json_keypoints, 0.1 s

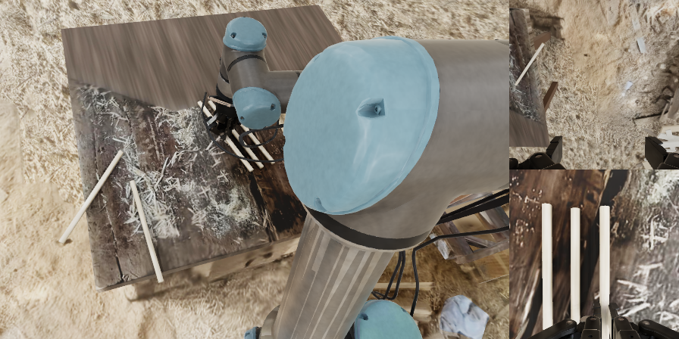R 535 -256 28, 0 0 -100, -26 97 0, 11. L 374 354 440, 49 -2 -87, 0 100 -2, 87. Camera 74 4 763, 40 -34 -85, -37 -91 19
{"right": {"points": [534.9, -256.5, 147.7, 539.4, -271.3, 27.7, 531.5, -241.7, 27.7]}, "left": {"points": [315.7, 356.3, 544.7, 374.3, 407.6, 438.9, 374.2, 300.5, 441.1]}}

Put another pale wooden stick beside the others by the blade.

{"right": {"points": [535.3, -256.5, 136.5, 537.9, -266.1, 16.5, 532.8, -246.8, 16.5]}}
